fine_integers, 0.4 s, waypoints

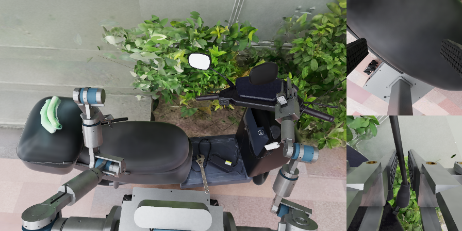R 658 -499 1159, 97 -21 -11, -4 -60 80, 14. L 460 369 915, 1 0 -100, 66 -75 0, 92. Camera 18 3 1984, 47 1 -89, 5 -100 2
65818,-49929,115916,17949,6751,14395,1443,45957,36892,91462,29384,11073,136,9238

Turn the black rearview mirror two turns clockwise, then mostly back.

64283,-51254,117015,18983,4789,16328,1424,45944,36894,91460,29383,11076,129,9238
